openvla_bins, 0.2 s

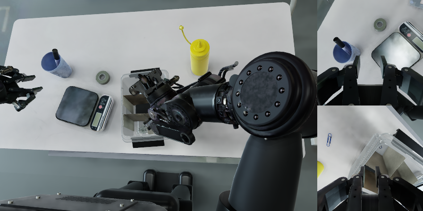R 19 25 716, 1 10 99, -79 61 -6, 23. L -382 -67 725, 39 -23 89, 54 84 -1, 38. Camera 851, -16 -25 -95

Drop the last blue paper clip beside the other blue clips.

144 115 128 133 131 139 70 128 128 128 128 128 128 113
